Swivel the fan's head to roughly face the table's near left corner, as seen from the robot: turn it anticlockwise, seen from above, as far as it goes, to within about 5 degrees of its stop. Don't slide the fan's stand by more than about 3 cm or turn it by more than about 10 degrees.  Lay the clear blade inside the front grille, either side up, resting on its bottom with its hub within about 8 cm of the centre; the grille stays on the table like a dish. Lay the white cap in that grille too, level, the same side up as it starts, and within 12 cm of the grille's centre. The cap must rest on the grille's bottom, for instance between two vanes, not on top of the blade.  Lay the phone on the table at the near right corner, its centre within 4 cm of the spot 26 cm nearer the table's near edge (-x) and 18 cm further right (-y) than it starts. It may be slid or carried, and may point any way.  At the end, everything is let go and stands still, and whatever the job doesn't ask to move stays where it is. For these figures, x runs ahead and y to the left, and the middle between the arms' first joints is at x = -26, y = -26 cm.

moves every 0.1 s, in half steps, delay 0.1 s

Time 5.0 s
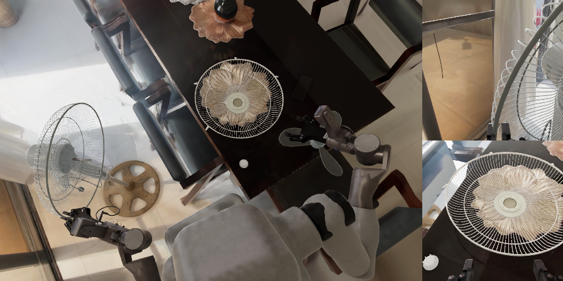C571 R573733341436558551562500578070e601710229 L379727263406510531531500595007e467720168

L514502504501494498494e489506510
L513502506500494500494e486508512
L511502505500494500494
L508502506
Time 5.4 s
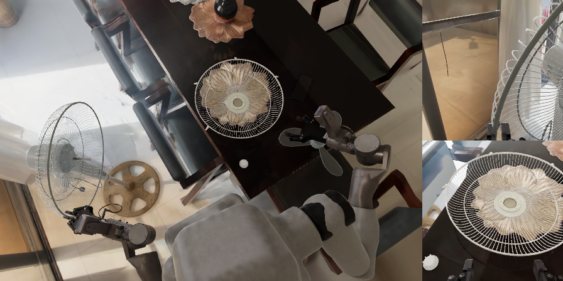C571 R573733341436558551562500578070e601710229 L381727263404510526527500596007e467721170

L507502505
L504502506
L504502506
L504502506
L504502506
L504502506
L505502504
L505502504501502498540
L504502506501502498540
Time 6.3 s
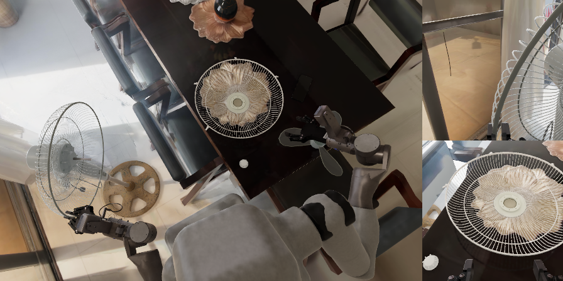C571 R573733341436558551562500578070e601710229 L382727263404510525526500597010e467722171

L502500501500502500531
L501500498500500500511
hold
hold
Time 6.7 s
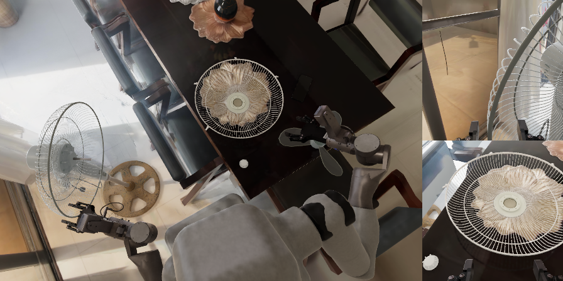C571 R573733341436558551562500578070e601710229 L382727264404511527527499596045e467722171

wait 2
L530472491503504514500
L560444482508510527500
L578442481508514527500
L579442479507514529500
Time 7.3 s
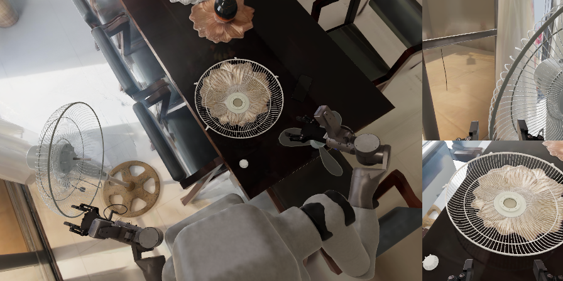C571 R573733341436558551562500578070e601710229 L390719262405497530530499595045e468719166

L549468488504508517500e521478472
L517498496e523490492
hold
hold
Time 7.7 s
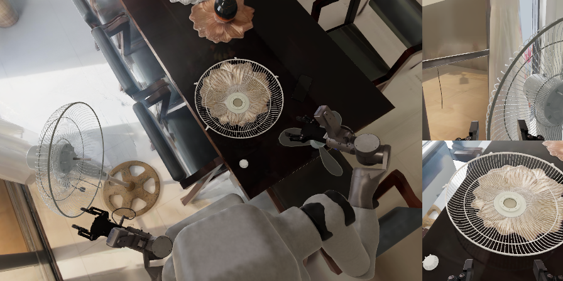C571 R573733341436558551562500578070e601710229 L398714260407487534535500594045e470715160

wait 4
R507510503e505498504
R529534508495498496500e518492514
R556566516490496489500e538484527
R583592519486496483500e551476539
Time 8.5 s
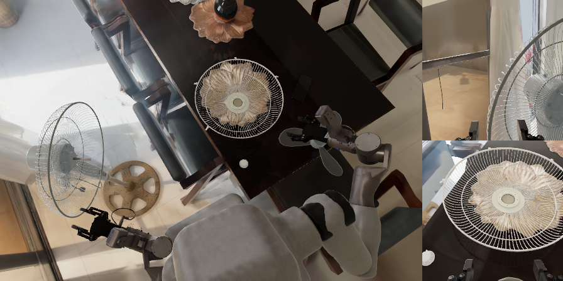C571 R577737342437560549561500579070e604708231 L398713260407487534535500594045e470715160

R602606516483496479500e556468548
R616608509482496477500e556464552
R621598502482494477500e553462553
R615582497483496478500e545464552
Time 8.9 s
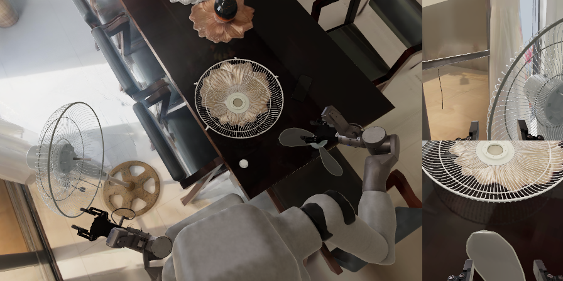C571 R597757345445573540558500581070e614703240 L398713260407487534535500594045e470715160

R594560495486498481500e533470540
R561534494490498487500e519480526
R528514497496498494500e510490513
R505504498
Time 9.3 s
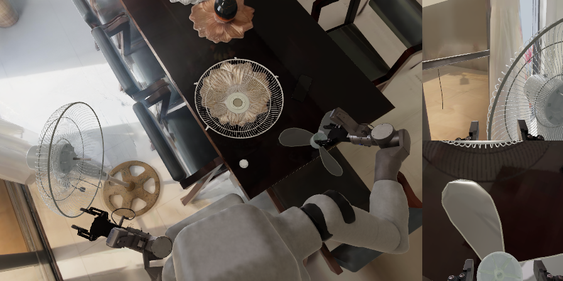C571 R613767344453582533557500582070e620698247 L398713260407487534535500594045e470715160

hold
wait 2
R504510495499504502500
R507520490
R505518489e513480495
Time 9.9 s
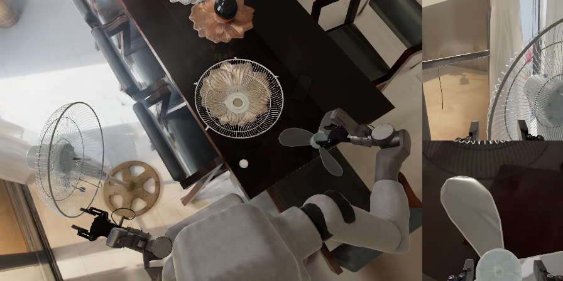C571 R614769343453582533557500582070e620697247 L398713260407487534535500594045e470715160

R502520496e517474501
R505528493
R502530494
R500524500
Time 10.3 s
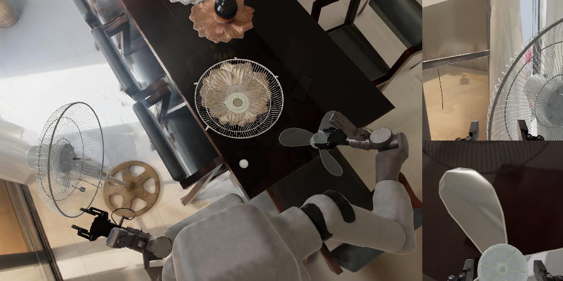C571 R615773342453582533558500582070e622695247 L398713260407487534535500594045e470715160

R499520502e509488508
R499514502e512482507
R502512494
R503506497498502499460
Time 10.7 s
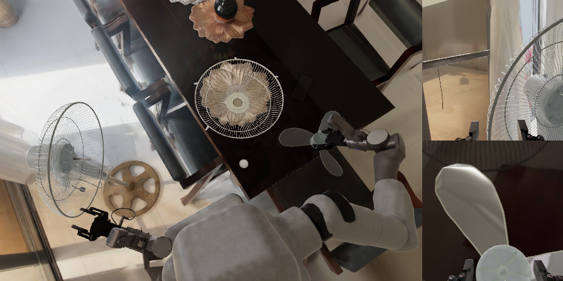C571 R614777343453582533558500582070e623693249 L398713260407487534535500594045e470715160

R502502501498502499460
R500500500500500500460
R500500500500500500460
R500500500500500500460
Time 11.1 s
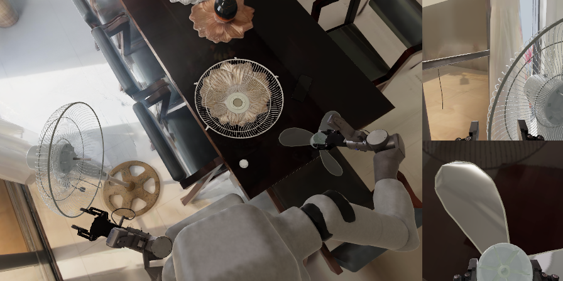C571 R614777342453582533558501581061e623693249 L398713260407487534535500594045e470715160

R502460501
R502420501
R466412523
R436426538e519464506
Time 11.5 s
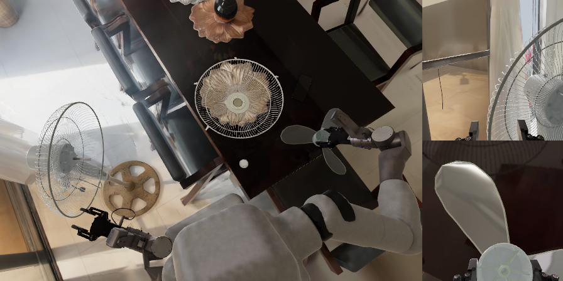C571 R614768343453582533559501581061e624690247 L398713260407487534535500594045e470715160

R417428547e519466521
R419430546501494498490
R417430547503494499490
R415428551503494499490
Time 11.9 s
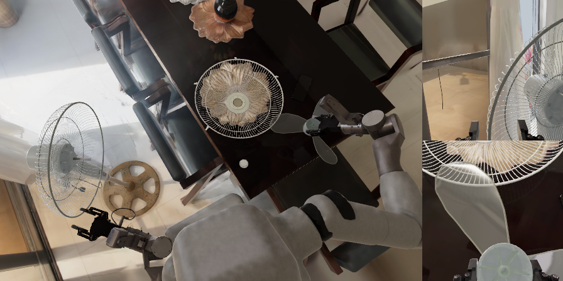C571 R599755351453582532558501581061e627685251 L398713260407487534535500594045e470715160

R415426551
R416424553
R449452532
R478480515
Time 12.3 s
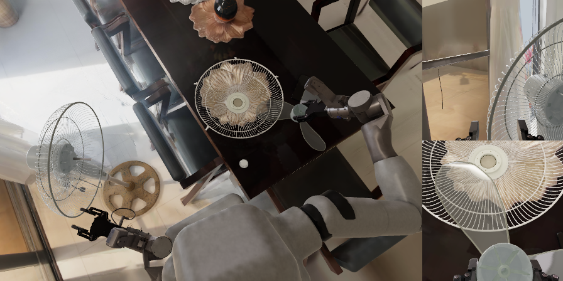C571 R585743360453583531558501582061e628684259 L398713260407487534535500594045e470715160

hold
hold
R499496502
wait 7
R497502503e499504502
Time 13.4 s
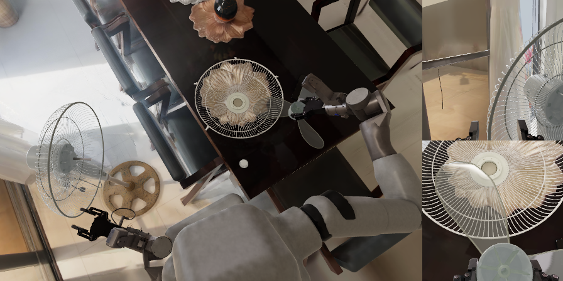C571 R582741361453582532557500582061e628684261 L398713260407487534535500594045e470715160

R490508509500502504490e495510507
R478520517499506506490e491518511
R464528524499508508490e485528520
R448532530498508510490e479536528
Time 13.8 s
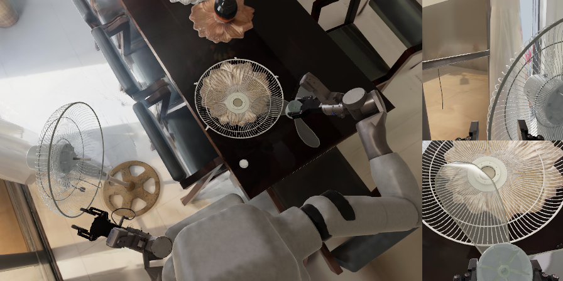C571 R579743364452581533559502581061e627686263 L398713260407487534535500594045e470715160

R437534536497510512490e474540535
R426534540497510512490e470540544
R416534542498508510490e465538550
R409530546497506507490e462536558
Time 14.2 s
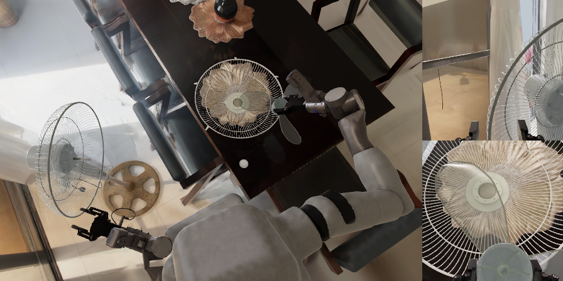C571 R568749370449578535564507577061e622692268 L398713260407487534535500594045e470715160

R404526546496504505490e458530562
R404518546499502502490e456524566
R409510546501500498490e457516564
R415506542501498494490e457508564
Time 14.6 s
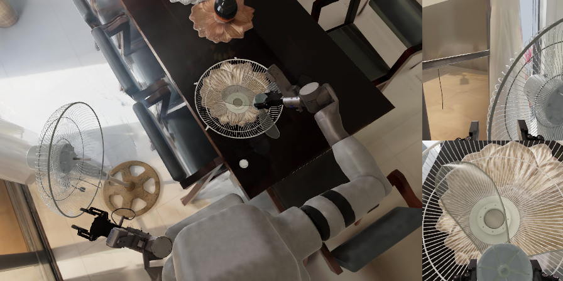C571 R549756380449578536567510574061e614699282 L398713260407487534535500594045e470715160

R426500540503498493490e461502561
R436494538504498491490e466496555
R449492532504500491490e469492547
R460490528506500492490e474492539
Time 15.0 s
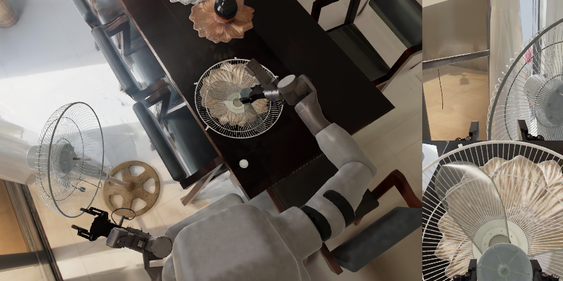C571 R535757387454581536567505574061e606699293 L398713260407487534535500594045e470715160

R473494521503498493490e481492529
R484496513e488494519
R495498507e495498507
hold
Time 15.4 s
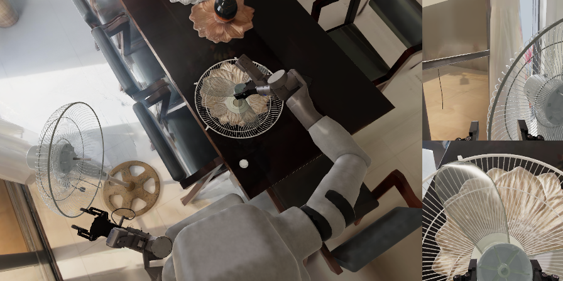C571 R530755391457582538567501575061e603698298 L398713260407487534535500594045e470715160

hold
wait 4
R497512501501500498490
R495524502
R493530501
